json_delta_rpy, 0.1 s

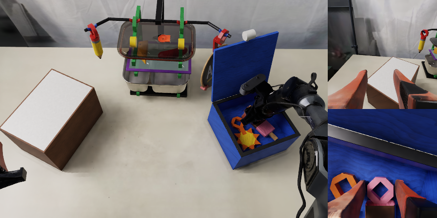R 421 -296 68, 26 22 -94, 59 -81 -2, 47. L 192 330 322, 97 19 -17, 19 -98 -3, 39. Camera -20 -20 849, 50 0 -86, 1 -100 0

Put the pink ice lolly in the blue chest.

{"right": {"position": {"x": -0.5, "y": 0.1, "z": -0.1}, "grip": 0.50}, "left": {"grip": 0.38}}
